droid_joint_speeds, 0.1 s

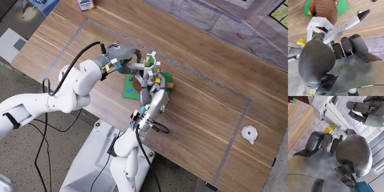R joints -69 -15 -31 -131 -19 -27 -33, 539 -44 298, 72 67 -15, -68 73 -3, 12, tips -32 -156 234, -32 -174 235, -13 -152 139, 9 -147 136, 26 -157 126. L joints 27 28 45 -127 68 60 -64, 561 31 246, 14 -35 -93, 94 34 2, 27, tips -35 140 238, -35 175 237, -12 143 142, 9 141 144, 23 151 131. Camera 318 -134 956, 20 11 -97, 48 -88 0

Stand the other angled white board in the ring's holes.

[-0.01, -0.05, 0.03, 0.11, 0.04, 0.23, -0.01, 1.00, 0.000, 0.000, 0.000, 0.000, 0.000, 0.000, 0.000, 0.000, 0.000, 0.000, 0.000, 0.000, 0.000, 0.000, 0.000, 0.00, 0.00, 0.00, 0.00, 0.00, 0.00, 0.00, 0.69, 0.000, 0.000, 0.000, 0.000, 0.000, 0.000, 0.000, 0.000, 0.000, 0.000, 0.000, 0.000, 0.000, 0.000, 0.000]
